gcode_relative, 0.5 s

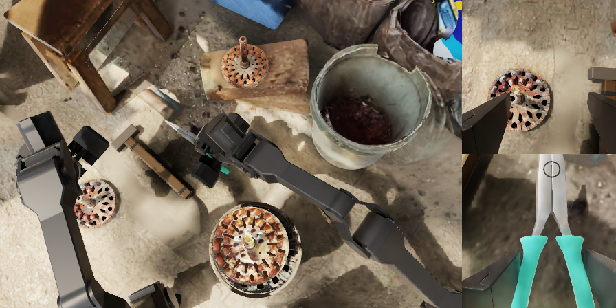R 388 223 41, 33 59 -73, 87 -50 -1, 42. L 282 489 218, 28 39 -88, 81 -59 -1, 56. Camera 75 86 980, 30 8 -95, 2 -100 -8

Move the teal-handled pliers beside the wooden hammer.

T1 G91 G1 X0.3 Y1.3 Z-14.1 A0.0 B0.0 C0.0 S0.0
T2 G91 G1 X0.0 Y0.0 Z0.0 A0.0 B0.0 C0.0 S56.7
